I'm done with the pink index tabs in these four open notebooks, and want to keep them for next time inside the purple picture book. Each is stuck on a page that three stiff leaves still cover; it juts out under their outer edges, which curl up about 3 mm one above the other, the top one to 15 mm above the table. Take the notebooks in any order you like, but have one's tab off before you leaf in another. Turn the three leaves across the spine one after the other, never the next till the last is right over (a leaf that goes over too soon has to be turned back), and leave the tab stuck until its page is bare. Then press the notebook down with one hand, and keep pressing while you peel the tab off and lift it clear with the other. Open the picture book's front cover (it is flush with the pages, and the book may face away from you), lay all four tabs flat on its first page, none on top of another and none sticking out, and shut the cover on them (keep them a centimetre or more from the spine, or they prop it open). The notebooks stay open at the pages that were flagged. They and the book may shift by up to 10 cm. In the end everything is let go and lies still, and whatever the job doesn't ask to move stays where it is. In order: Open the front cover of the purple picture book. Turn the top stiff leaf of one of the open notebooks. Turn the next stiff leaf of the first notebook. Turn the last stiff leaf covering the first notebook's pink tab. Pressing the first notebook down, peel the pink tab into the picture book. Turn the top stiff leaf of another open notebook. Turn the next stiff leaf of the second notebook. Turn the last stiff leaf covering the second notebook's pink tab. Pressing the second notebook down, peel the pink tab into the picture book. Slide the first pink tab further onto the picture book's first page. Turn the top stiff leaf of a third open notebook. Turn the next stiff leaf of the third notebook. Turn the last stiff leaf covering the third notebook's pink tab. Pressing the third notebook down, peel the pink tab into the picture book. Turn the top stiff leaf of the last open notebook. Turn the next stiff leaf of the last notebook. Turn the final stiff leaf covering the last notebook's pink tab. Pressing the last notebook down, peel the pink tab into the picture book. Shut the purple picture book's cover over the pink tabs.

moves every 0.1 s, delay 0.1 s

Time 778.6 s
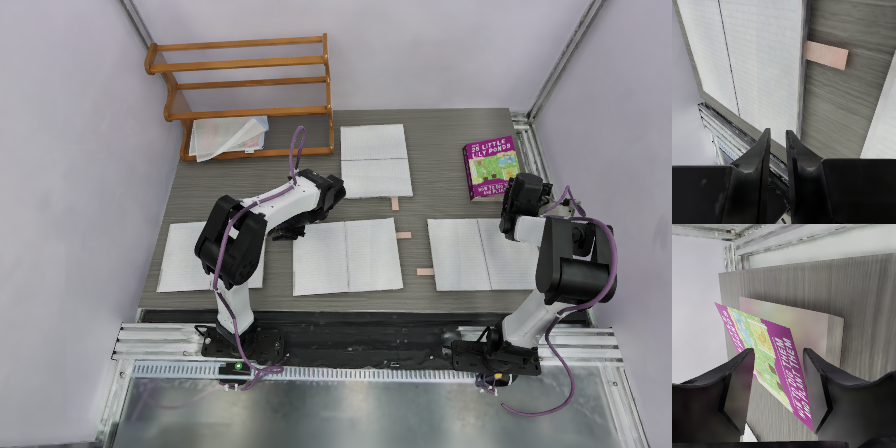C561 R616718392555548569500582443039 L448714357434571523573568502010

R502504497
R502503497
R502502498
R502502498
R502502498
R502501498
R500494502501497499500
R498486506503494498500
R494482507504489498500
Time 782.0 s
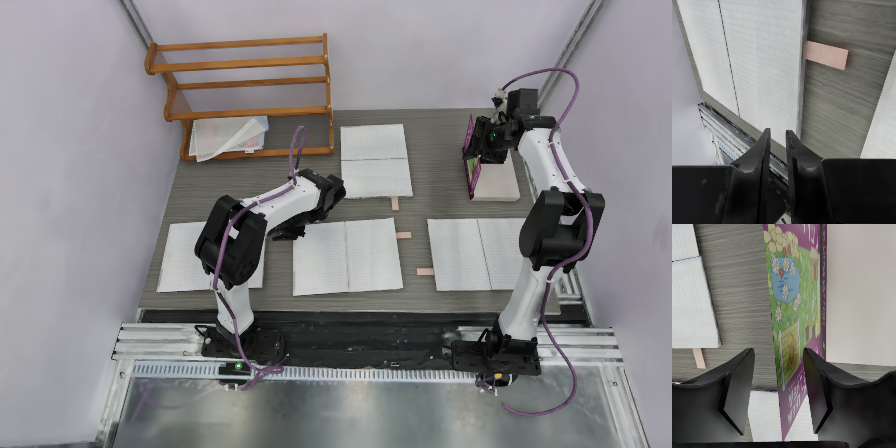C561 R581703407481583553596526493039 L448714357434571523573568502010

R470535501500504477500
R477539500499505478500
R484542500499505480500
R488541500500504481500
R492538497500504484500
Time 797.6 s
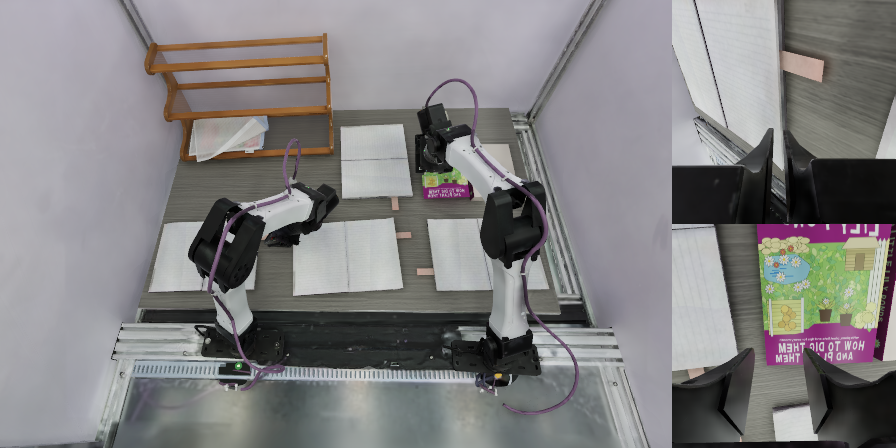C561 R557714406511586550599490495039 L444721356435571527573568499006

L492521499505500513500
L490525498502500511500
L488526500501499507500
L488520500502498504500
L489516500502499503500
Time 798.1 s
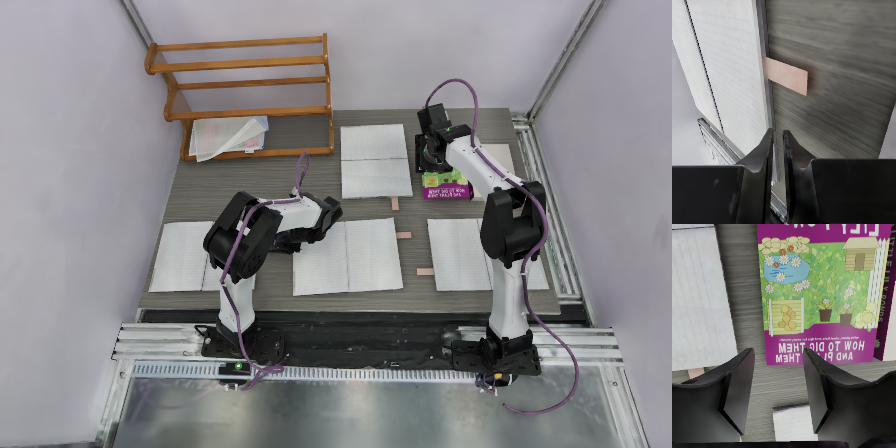C561 R557714406511586550599490495039 L442730355429565528567574498006

L489511500501499503500
L489510499501499504500
L489508499500499504500
L489509498500499503500
L489510497499499503500
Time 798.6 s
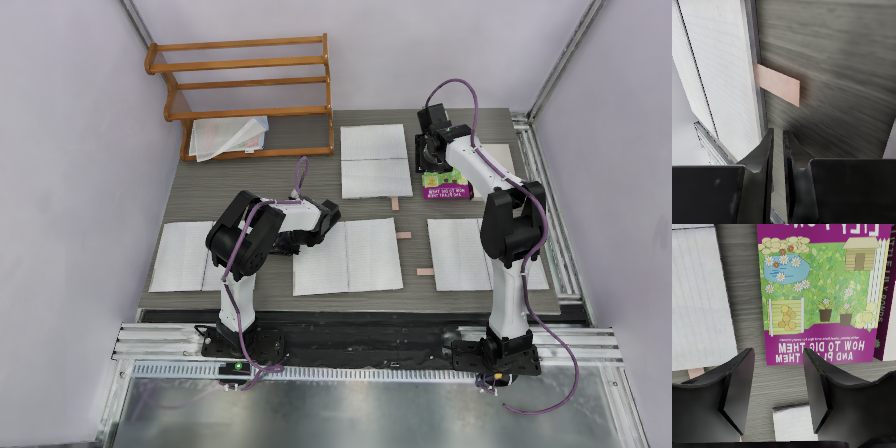C561 R557714406511586550599490495039 L441732355428563529566575498005

L488512496
L488512496
L488512497
L487510497500497499500
L487508498501497498500
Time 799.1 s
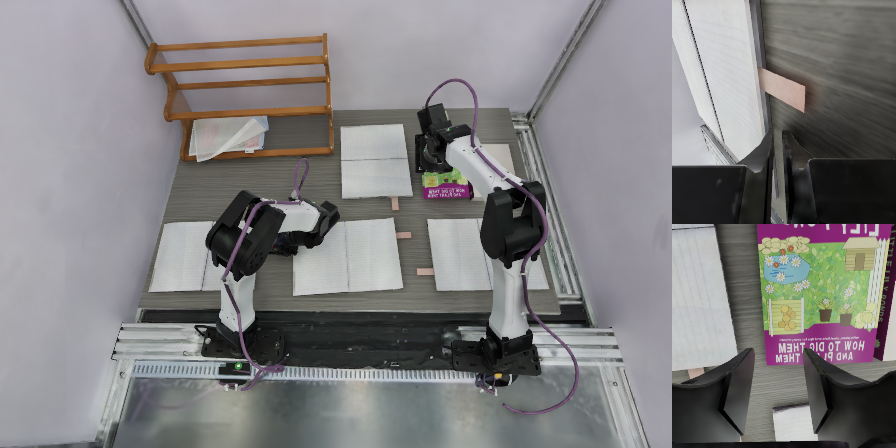C561 R557714406511586550599490495039 L439732356427561530563577497005

L486507497501497498500
L486506496501496497500
L487505495500496497500
L488503494500496497500
L489500492498496497500
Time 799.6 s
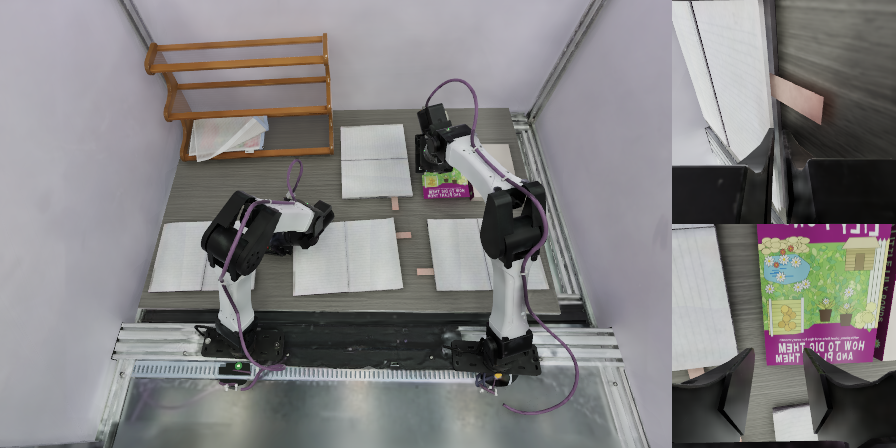C561 R557714406511586550599490495039 L436732356426560531562578498004

L487497489497496499500
L486493488496496500500
L485489487496497501500
L485482491498497502500
L486475494499497504500
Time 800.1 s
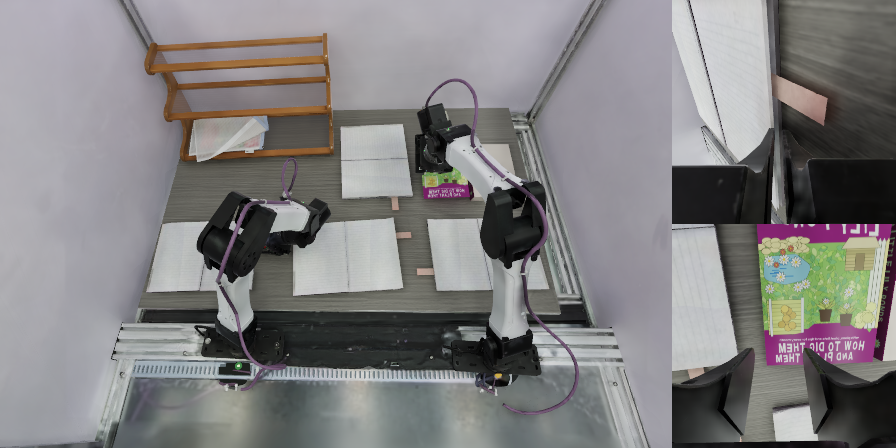C561 R557714406511586550599490495039 L434732356427561529564577499004

L486472494499498510500
L486471493499499516500
L485472497500499519500
L485476499500500521500
L487483500499500517500
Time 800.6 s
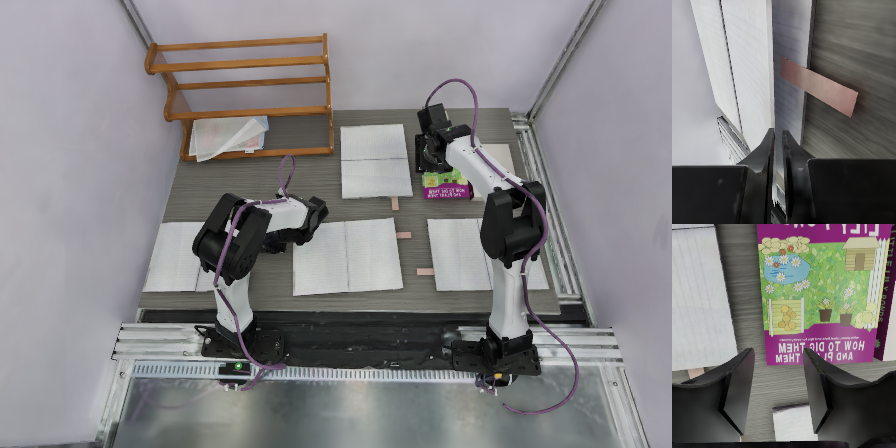C561 R557714406511586550599490495039 L431726355421556527558582500004

L490486500499501513500
L492487500500501509500
L495488501501501507500
L495490501501500506500
L496491501501500505500
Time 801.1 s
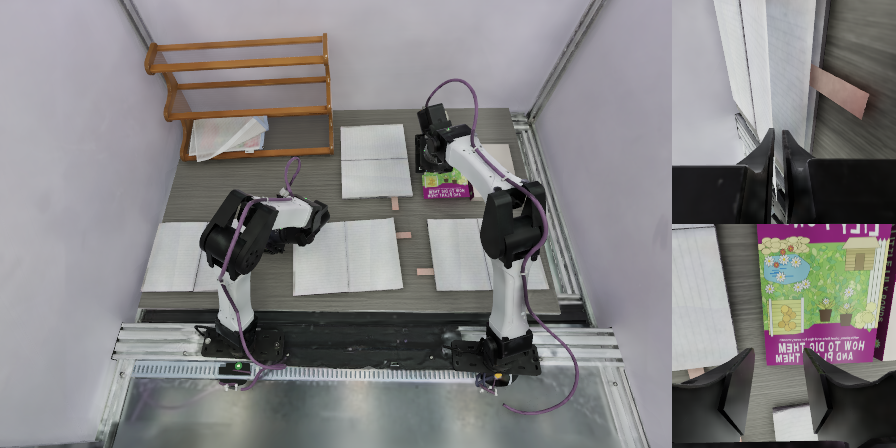C561 R557714406511586550599490495039 L430724354417549527550586499004

L496492501500500505500
L498495501500501503500
L499498500
hold
hold
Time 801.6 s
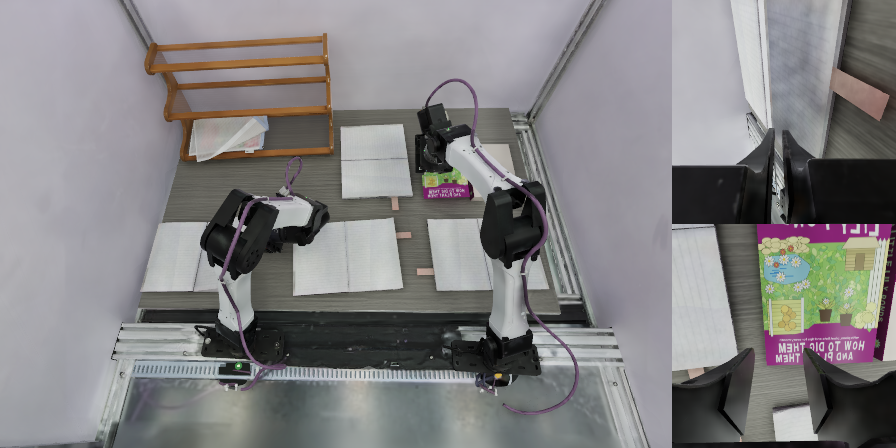C561 R557714406511586550599490495039 L429722355415544527546589499004

L501502500
L501502500
L501502500
L501502500
L501502500
L501502500
L501502500
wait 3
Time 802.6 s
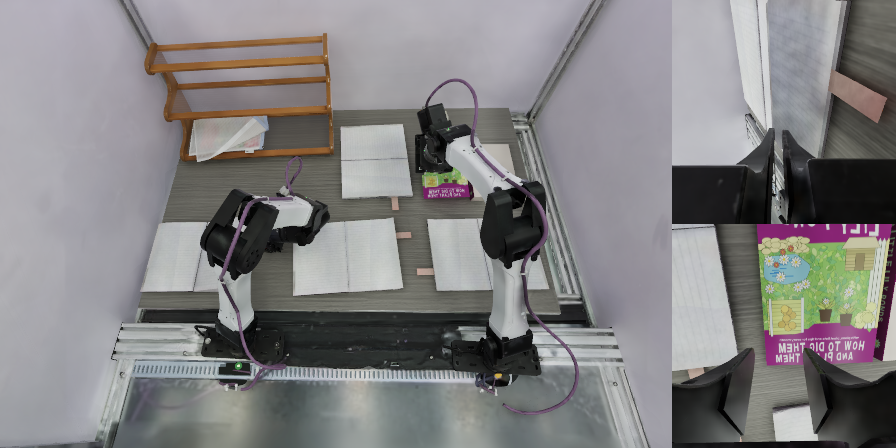C561 R557714406511586550599490495039 L429722355415544528546589500004

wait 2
L500501498
L500501498
L495498502499503500496
L491494507498507501500
L476484509497508501500
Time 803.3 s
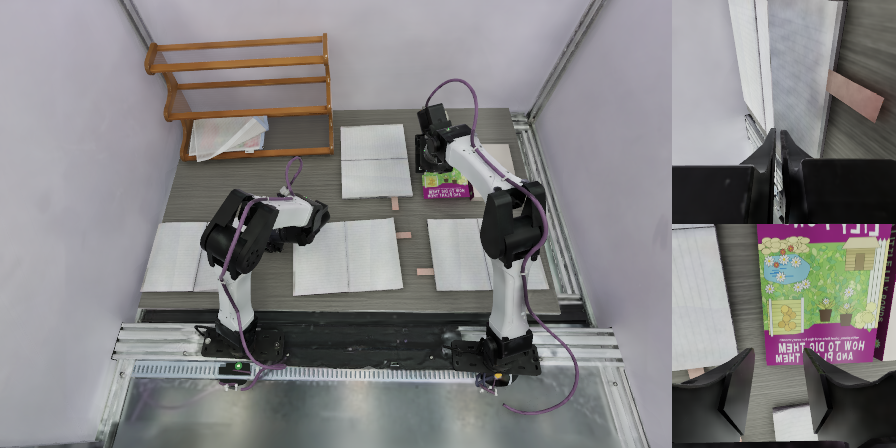C561 R557714406511586550599490495039 L429723355415545528546589497001

L463473511498507502500
L451463514500505502500
L447458516501505503500
L444460519503506504500
L441463521504506504500
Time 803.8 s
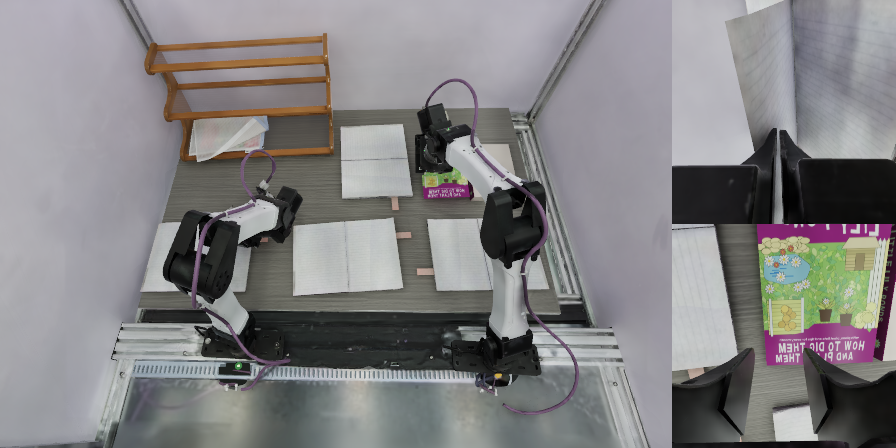C561 R557714406511586550599490495039 L414714356418549530549587493000

L438475518505505505500
L437484516505504504500
L447500507503502502500
L457508500502499500500
L488511493501497496500
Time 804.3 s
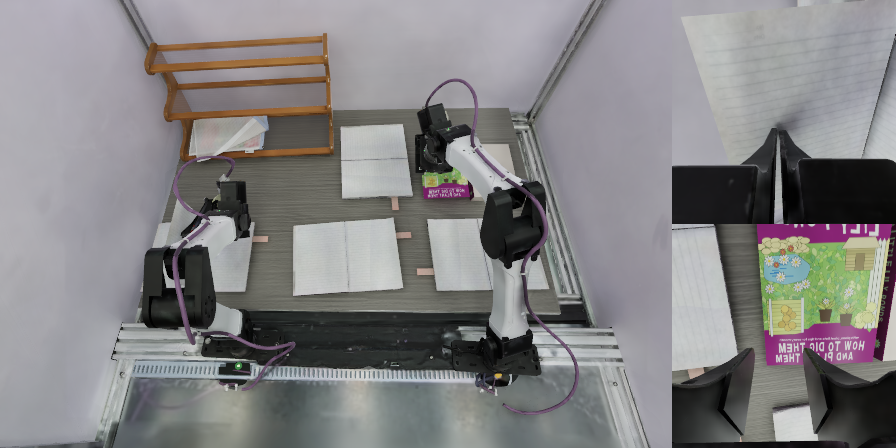C561 R557714406511586550599490495039 L390709356416546528546588494000

L512512487501494493500
L539509486501494490500
L555506486502493487500
L567503492505493485500
L573506495506492484500
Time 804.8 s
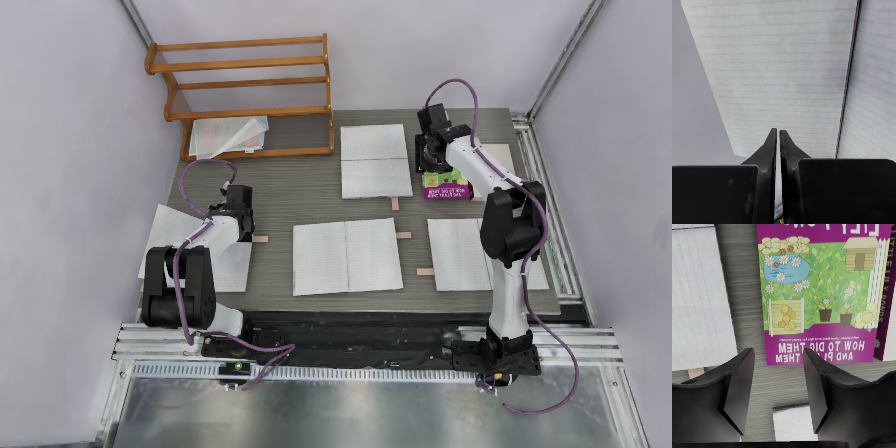C561 R557714406511586550599490495039 L398712352420554526554584493000

L576515494504492483500
L578521495503492482500
L572523497503493484500
L567523499503495486500
L549518501502497491500
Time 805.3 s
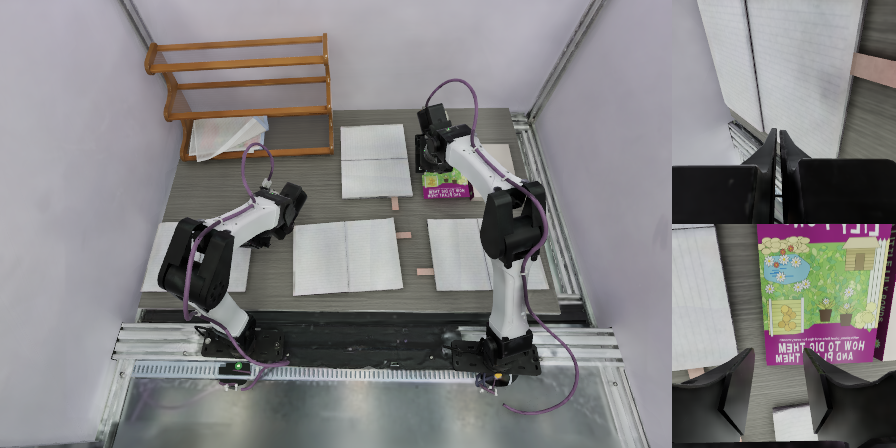C561 R557714406511586550599490495039 L427717353431567529568573495000

L535512503501499494500
L518505503501498497500
L509501503501497498500
L505500503501497499500
L504500503
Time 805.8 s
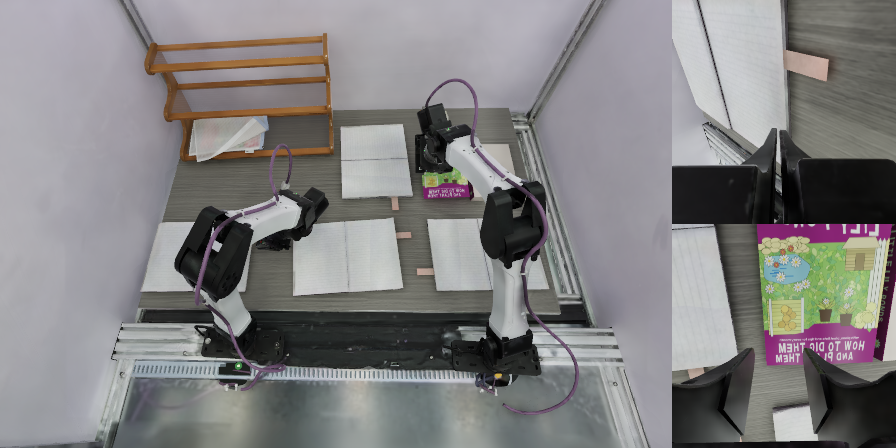C561 R557714406511586550599490495039 L438721354435570529573569495000

L503500503
L503500503
L503499503
L502499502
hold
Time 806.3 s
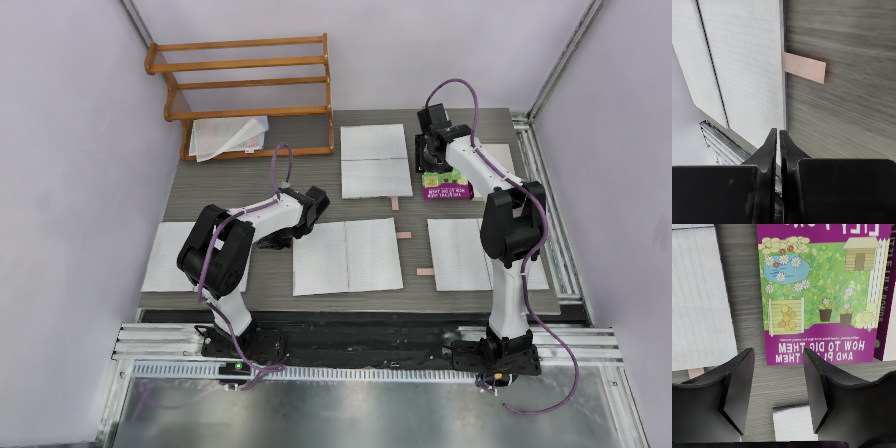C561 R557714406511586550599490495039 L439721354435571529573568497000

hold
hold
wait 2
L498504502503500502500
L496509504505500504500
L494517502505500507500
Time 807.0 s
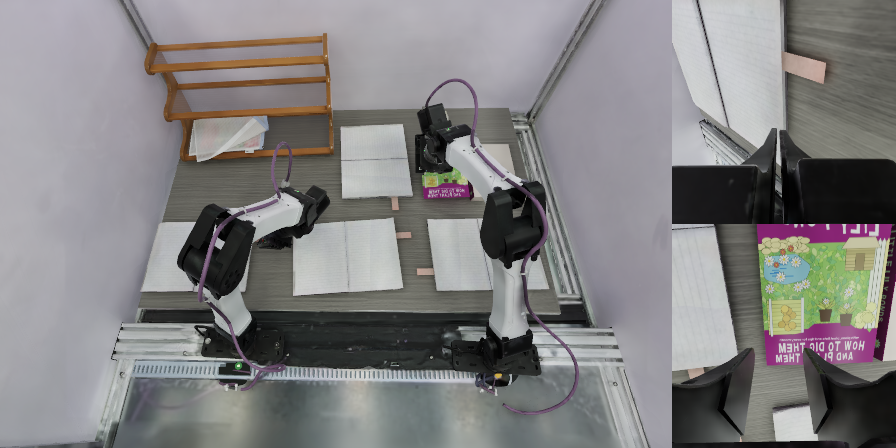C561 R557714406511586550599490495039 L439721354435571528573568497000

L490523499505500510500
L485527497502500509500
L482526498501500507500
L483520500502500504500
L485516500502500504500
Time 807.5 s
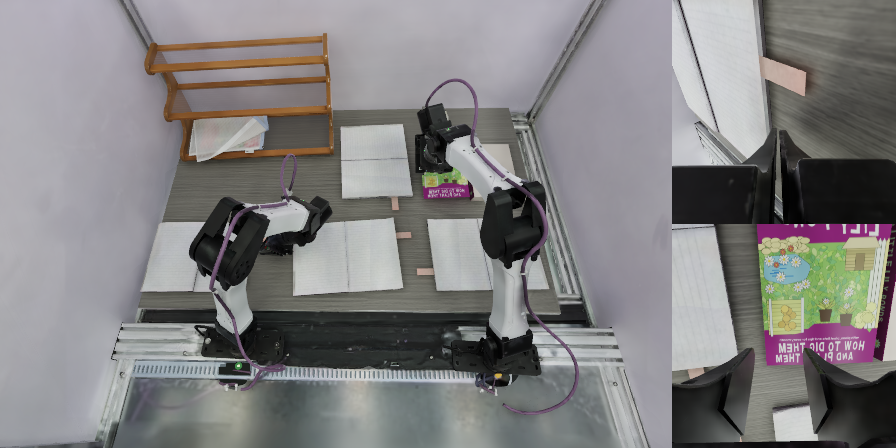C561 R557714406511586550599490495039 L438730353432567528570572497000

L486512500502500504500
L487510499501501505500
L486508498501501505500
L486509498500500505500
L486510497500500504500
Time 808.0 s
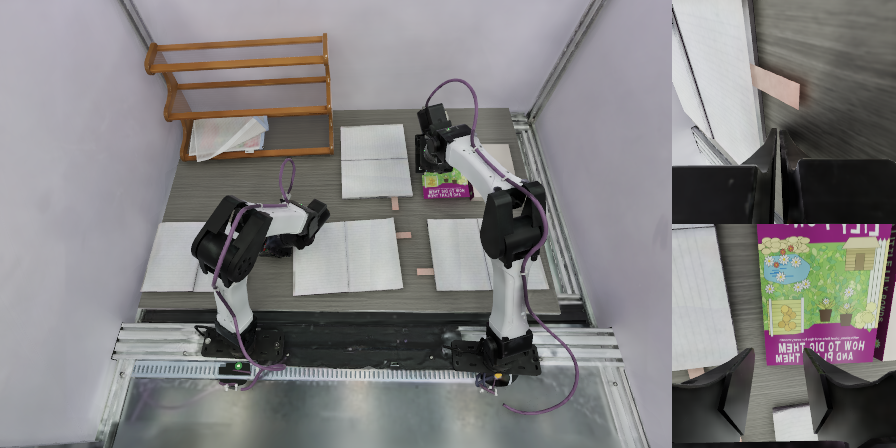C561 R557714406511586550599490495039 L436733354431566529569573498000

L487511497500500503500
L486512496
L486512496
L485511497
L485509497501498499500
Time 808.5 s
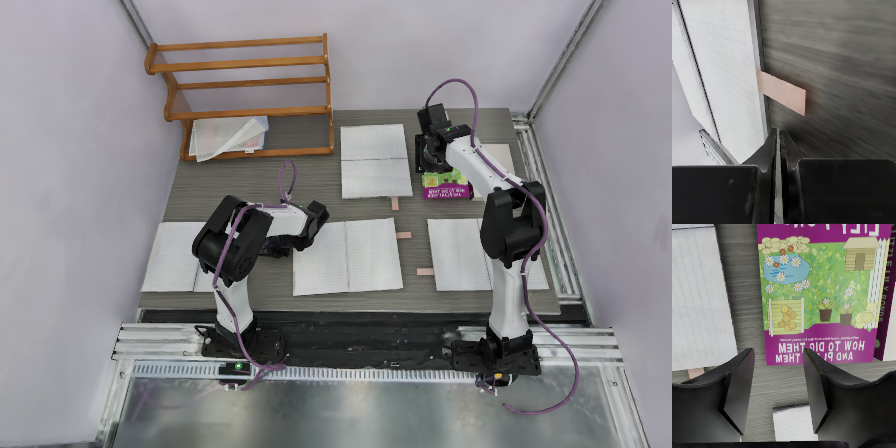C561 R557714406511586550599490495039 L434733354429563531566575496000

L484508496501498498500
L484507495501498498500
L485505493500498497500
L486503493499498497500
L487501490498498498500
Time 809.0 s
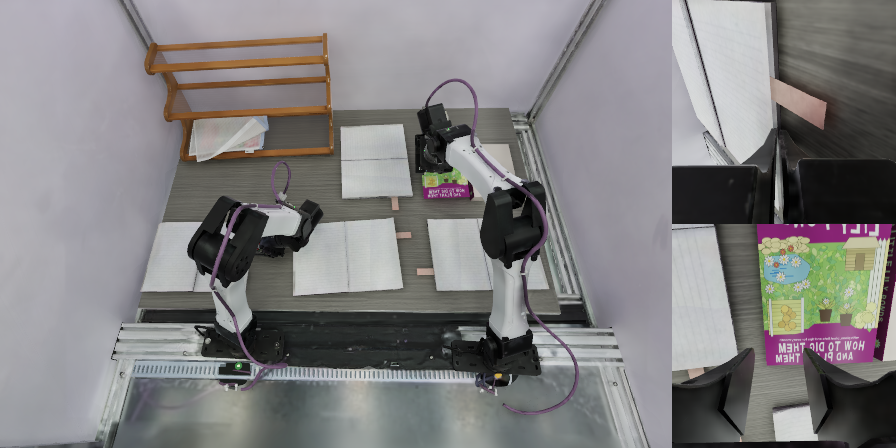C561 R557714406511586550599490495039 L430733355428562531565576497000

L486498488497498499500
L485494488496498501500
L484490488496499502500
L484483491498499504500
L484476494500499505500
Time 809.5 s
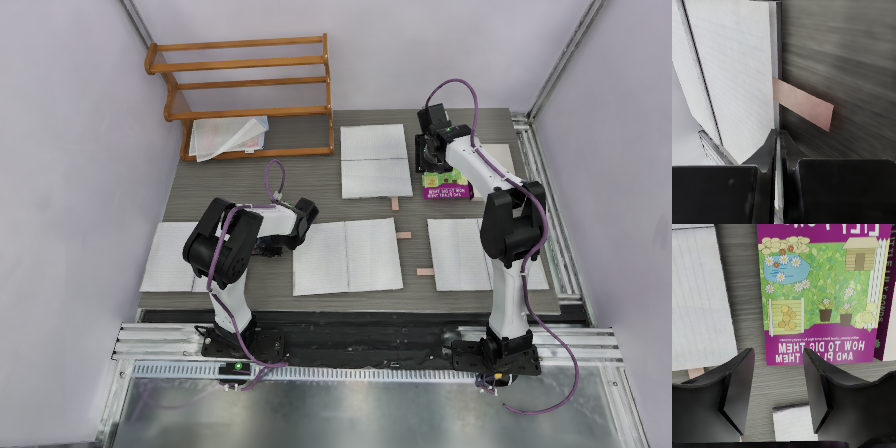C561 R557714406511586550599490495039 L429732354429564529567574498000

L484473495500499511500
L483471495500500517500
L483473498501500520500
L485477501502501521500
L488484502501501517500
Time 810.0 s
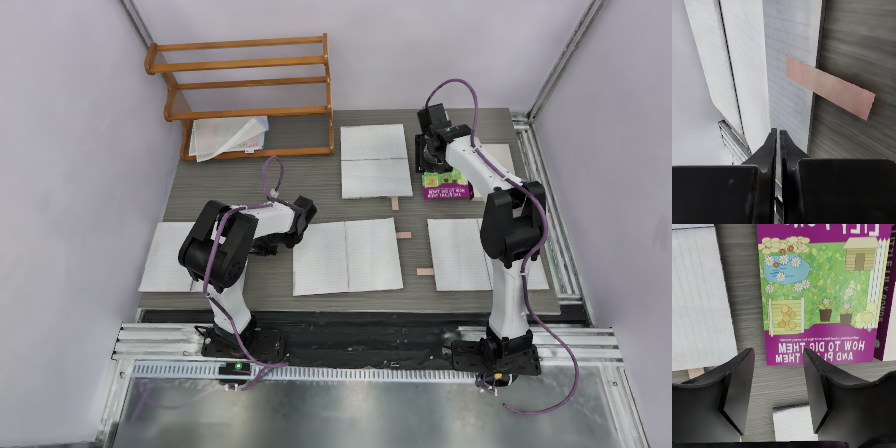C561 R557714406511586550599490495039 L426726353423558527560580498000

L491488502502501512500
L493489502502501508500
L494490503503501506500
L495491503503502506500
L496491503503502505500
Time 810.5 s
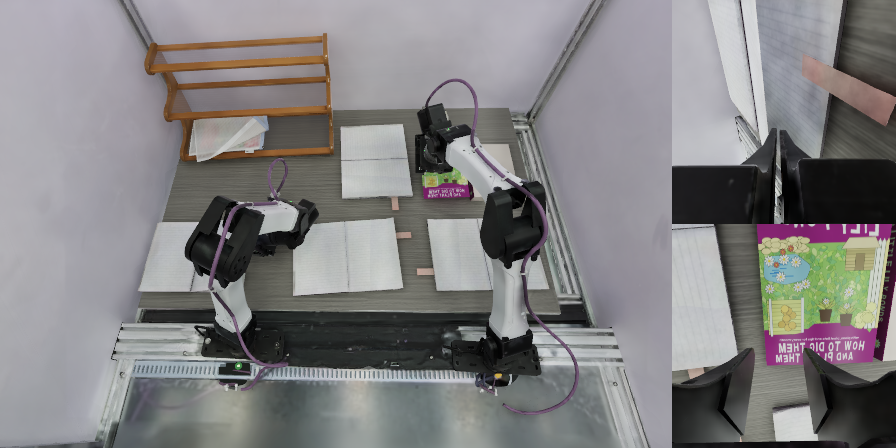C561 R557714406511586550599490495039 L424725352418552526553585497000

L496493503502501504500
L498495501502501503500
L499497501
L499498500
hold
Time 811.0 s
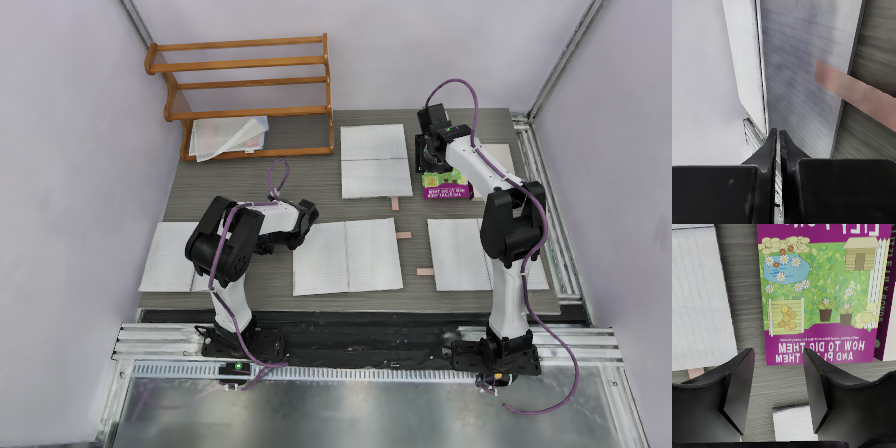C561 R557714406511586550599490495039 L423723353416547529549587498000

hold
hold
R494499500501499501500 L496496502498503500500
R489499500502498502500 L493492504496506500500
R473498497504494504500 L481481507496507501500
R459497494505491505500 L470472508496507501500
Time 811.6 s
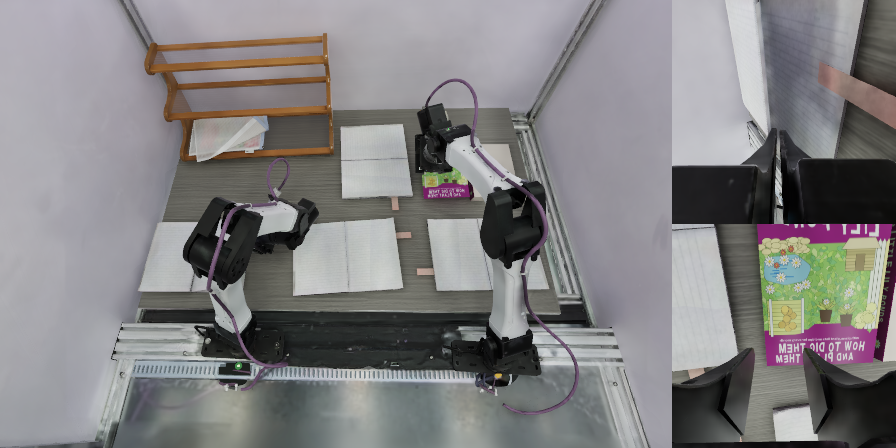C561 R557714406511586550599490496039 L423721354417547531548587496000

R436494487508483508500 L457466510497505501500
R421486485511478510500 L452465513498505501500
R409479481514471514500 L448470516500506501500
R403470481517466516500 L446476518501507501500
R401466479519462518500 L443489516501507500500
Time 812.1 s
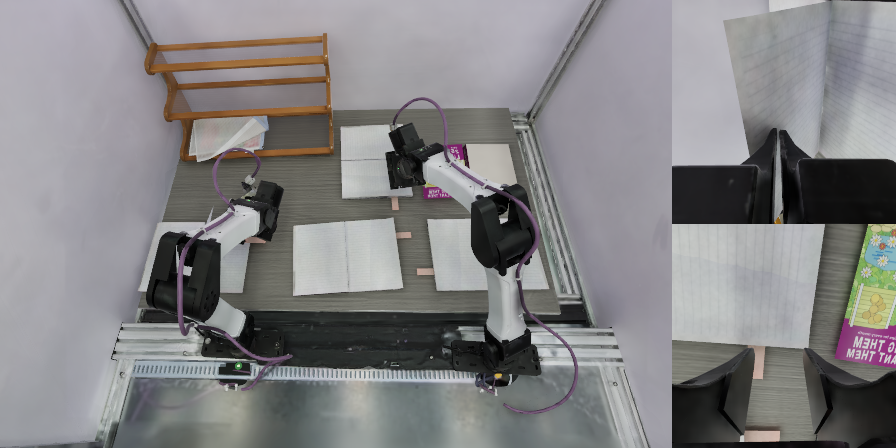C561 R534720398494585553598497517039 L406708356417546532548588496000

R401466477520459518500 L443498516502506499500
R401468474520457519500 L453510512501505497500
R401470471519456519500 L463516509501504496500
R403470469519455519500 L486520505501506492500
R404471468518455519500 L502524500500506488500
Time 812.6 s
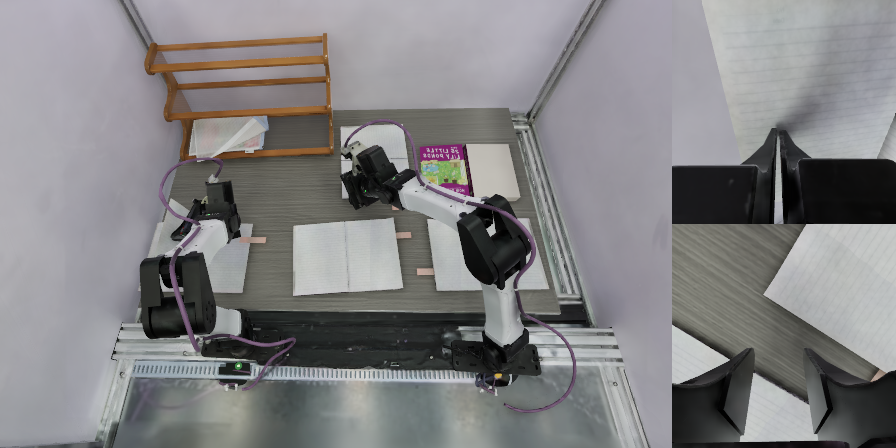C561 R500718387454573551579507561039 L385707354416546527547588497000

R405479467517456518500 L519529495500508479500
R407491465515457516500 L528530490501509471500
R407498465513459515500 L537527486504510462500
R407495466513461516500 L542524483505511455500
R411491469512466516500 L540523485506511455500
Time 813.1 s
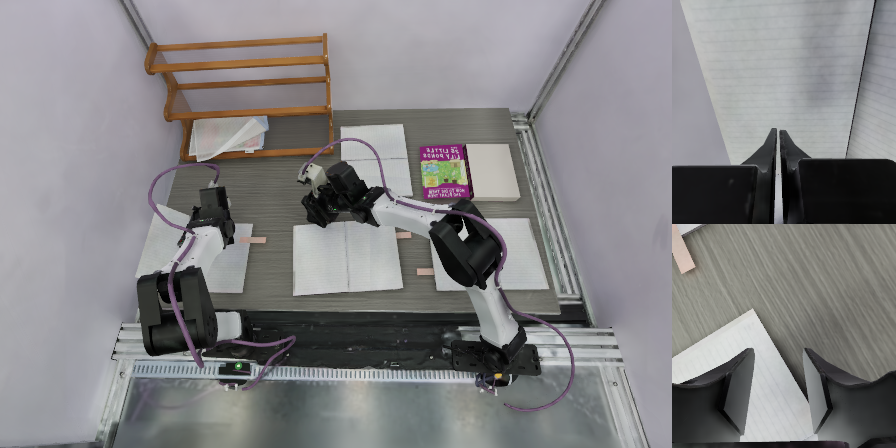C561 R468720375424558529541508591039 L390711350430563533565576494000

R415491472511471515500 L539522489508511456500
R428492476509477512500 L532522496508509463500
R439494479508482510500 L526523500508508470500
R457492484506487508500 L519522500505505479500
R469489490505491507500 L514521499504504485500
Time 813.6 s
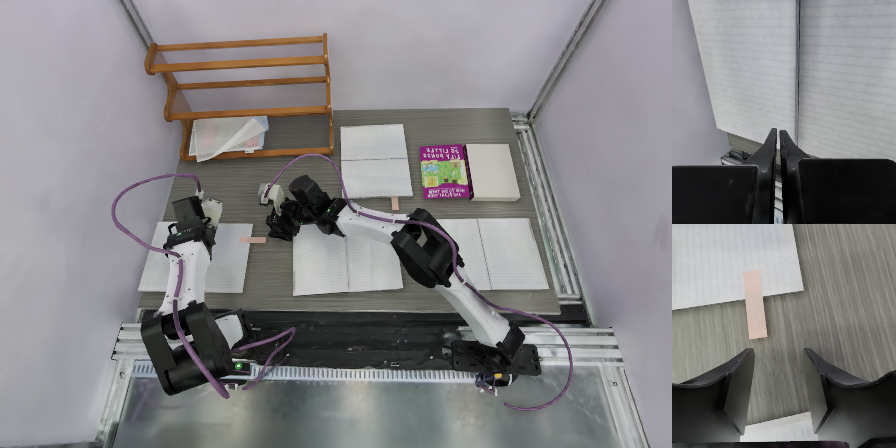C561 R441724367412547510513504599039 L396715344459582541588547496000

R481487494504494505500 L511514502503504490500
R487485496503495505500 L508508505504503492500
R491486496502496504500 L507505507504504494500
R492488495502496504500 L506504507504503494500
R492488495502496504500 L506504507504503495500
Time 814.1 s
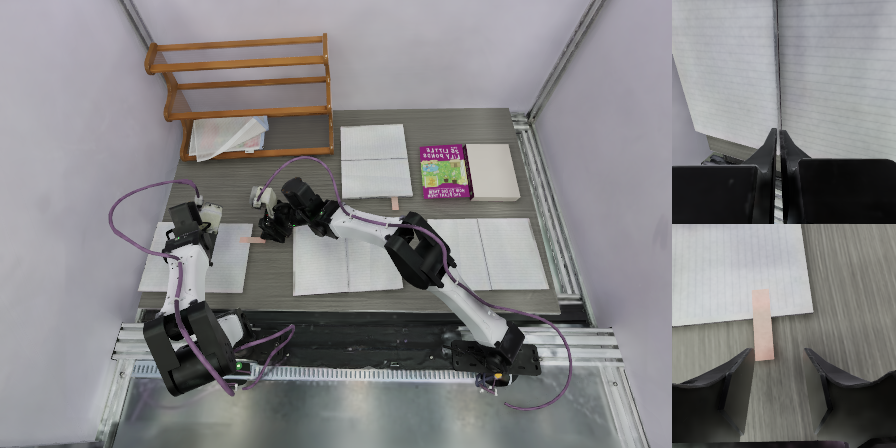C561 R437724366411545508510502599039 L398718342464584540591541496000

R492488495502496504500 L506504507504503495500
R492489495502496503500 L506504507504503496500
R493490496502497503500 L504503507504503497500
R495494498501498502500 L502500507503502498500
R499500499 L500498506
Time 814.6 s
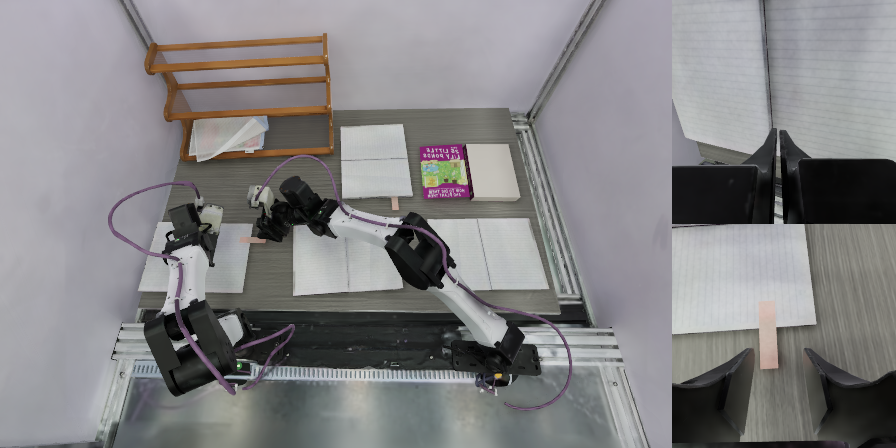C561 R435721365410542506507501600039 L400720342469585542593536495000

R501502501 L499498504
R501502502 L499498502
R501502502 L498499501
R501502502
R501501502
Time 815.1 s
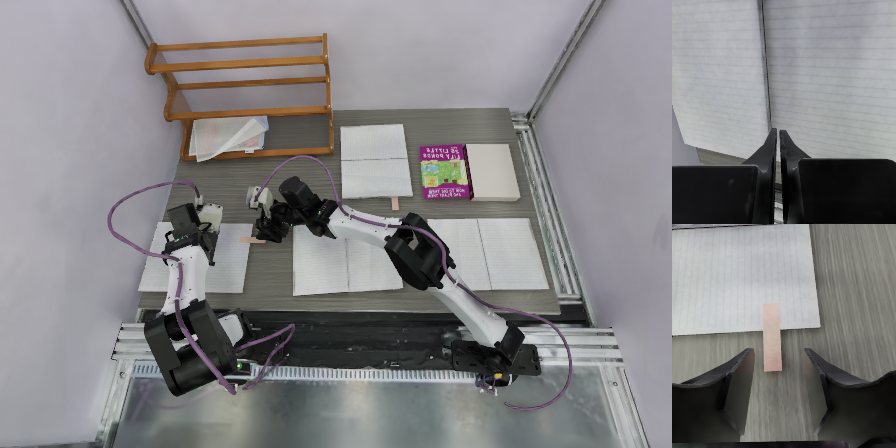C561 R434721364409542505506501600039 L400719343470585544593536495000

R501500502
R501500502
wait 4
R498503500 L498501503502500502500
R496506499500499500500 L496504506504499502500
R490512497 L496514504504499502500
R485516495501498500500 L497523499503499502500
R485514493501497501500 L498527495
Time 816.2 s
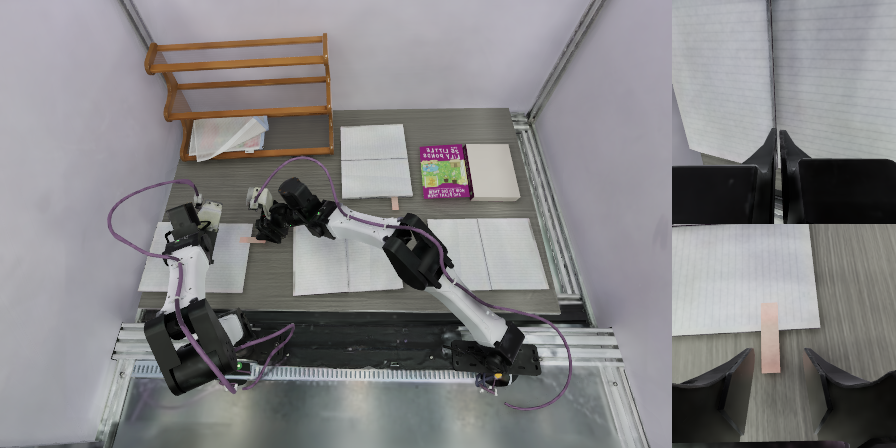C561 R433723365409542505506501600039 L399720345469582547593538496000

R488513492 L499524495500499500500
R491510492 L499517498
R493505495 L500515498500499500500
R494504496 L502515497
R495504496 L502515496
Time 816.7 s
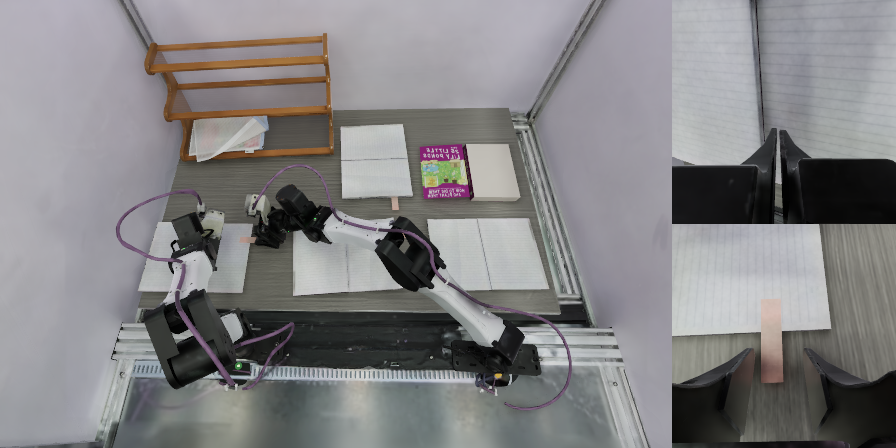C561 R431730364410542504505501600039 L398727344468583546593538497000

R495504495 L503514495498500500500
R497506495 L503514494
R497507494500499499500 L504513493497500499500
R498507493 L504512493
R499507493 L504509494
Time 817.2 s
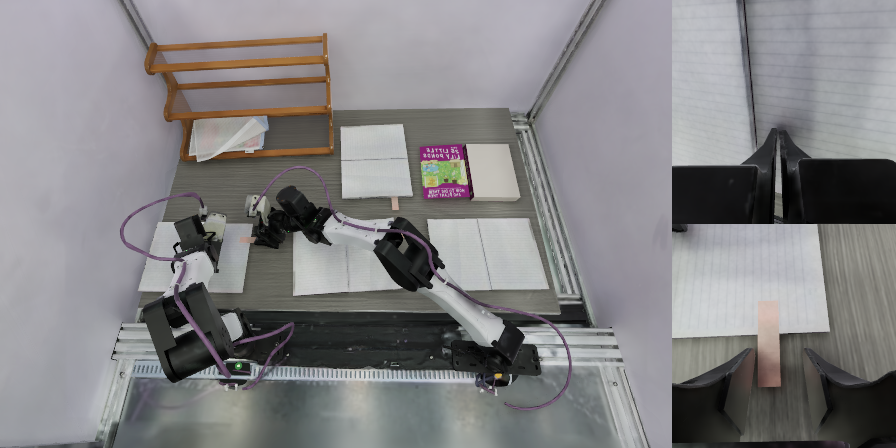C561 R431731364409541504505500600039 L398731343468583545593537497000

R499505493 L504509494
R498504493 L504509494
R498505493 L504509494
R498504493 L504509493
R499505494 L504508494
R500505496 L504508494
R501504499 L504508494
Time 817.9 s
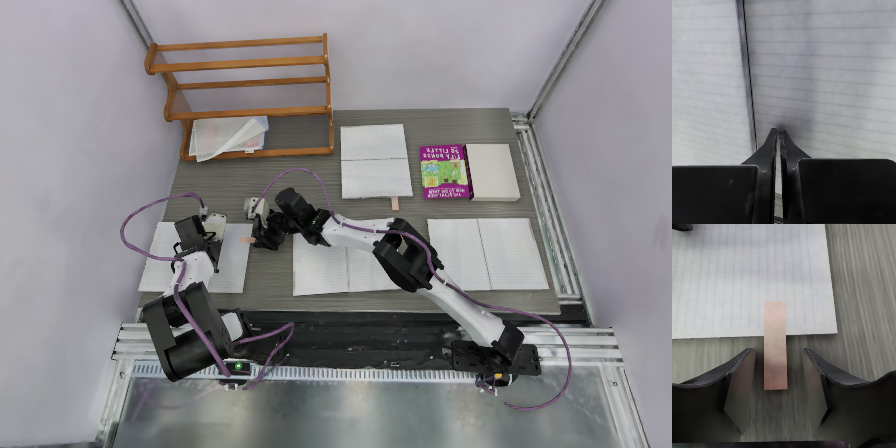C561 R430731363409541503503500600039 L398731343468583545593537497000

R502504501 L504508494
R502503501 L504508494
R502502501 L504508494
R502502501 L504508494
R502502501 L504508494
R502502501 L504508494
R502502501 L504508494
R502502501 L504508494
R502502501 L504508494
R502502501 L504508494
R502502501 L504508494
R502502501 L504508494
R502502501 L504508494
R501502500 L504508494
R501502500 L504508494
R501502500 L504508494
R501502500 L504508494
R501502500500500500472 L504508494
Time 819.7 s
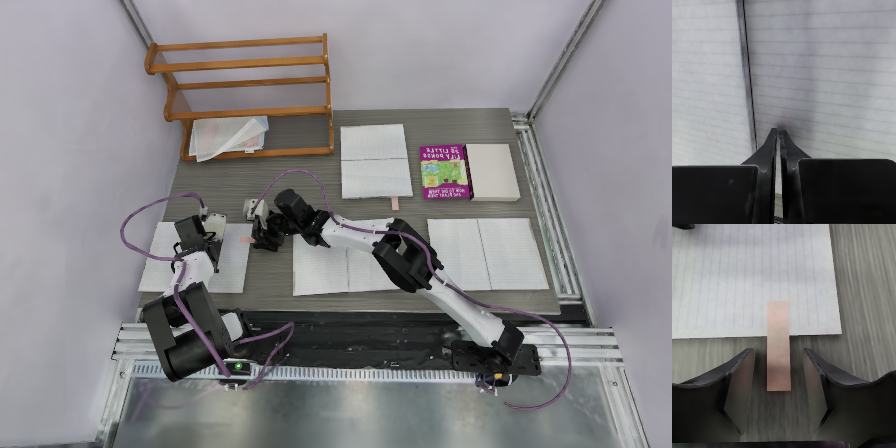C561 R430732362409541503503500600039 L398731343468583545593537497000

R501502500500500500472 L504508494
R501502499499500500479 L504508494
R501502498499500500494 L504508494
R501502498499499500494 L504508494
R501502498499499500494 L504508494
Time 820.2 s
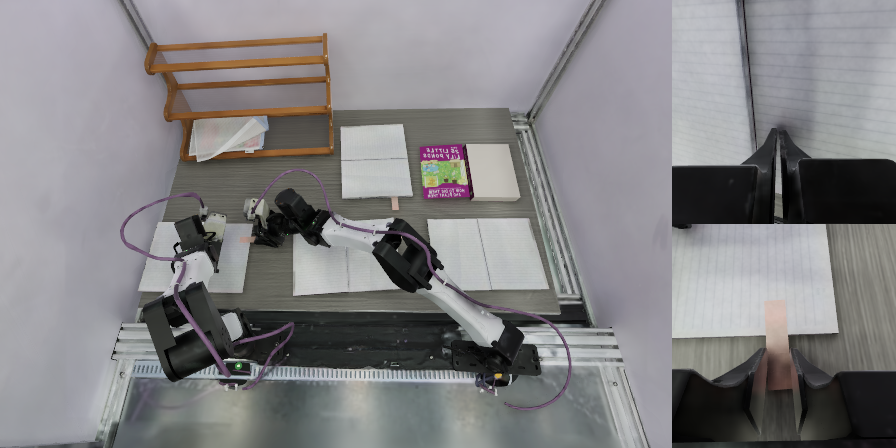C561 R430732363409541504504499600018 L398731343468583545593537497000

R501502498499500500504 L504508494
R501502498 L504508494
R501499498498500499500 L504508494
R503496497498500497500 L504508494
R502491497498500497500 L504508494
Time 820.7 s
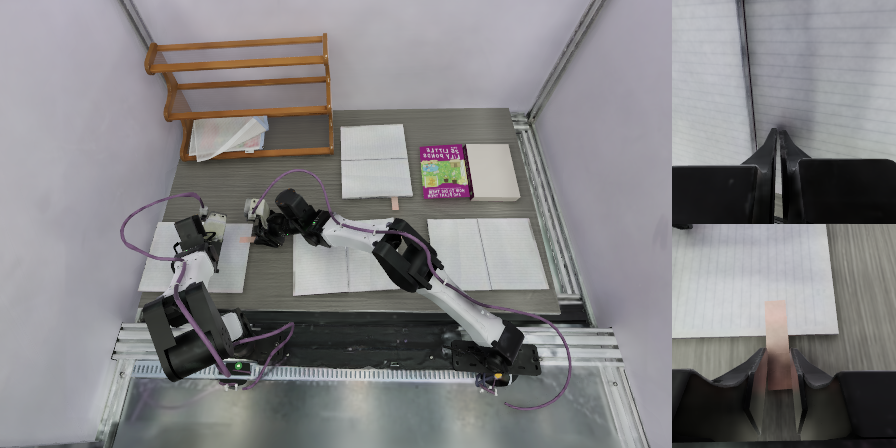C561 R430732363409541503503499600018 L398731343468583545593537497000

R502486497497500496500 L504508494
R500480497497500496500 L504508494
R498473497497500496500 L504508494
R495463498 L504508494
R492454499500500500500 L504508494
